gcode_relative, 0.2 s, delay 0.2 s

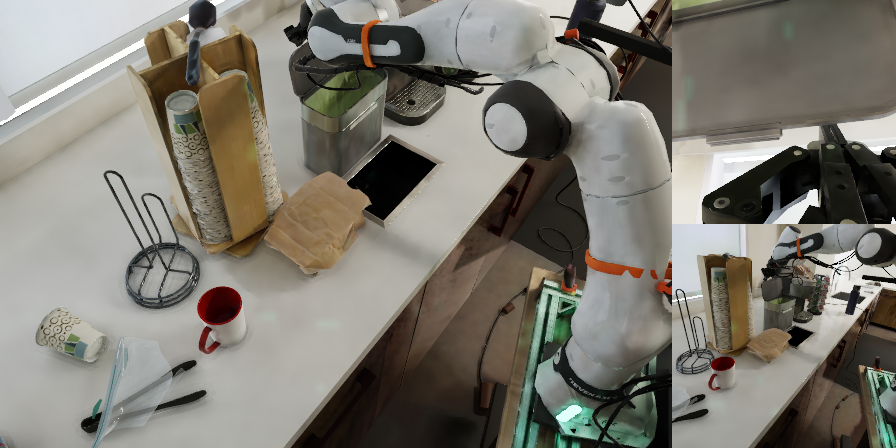R 766 -444 334, 55 -29 -79, 48 88 1, 1. Camera 278 530 1026, 23 -57 -79, -93 -38 0

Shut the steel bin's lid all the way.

G91 G1 X-18.2 Y5.1 Z1.7 A0.1 B0.2 C0.0 S0.2
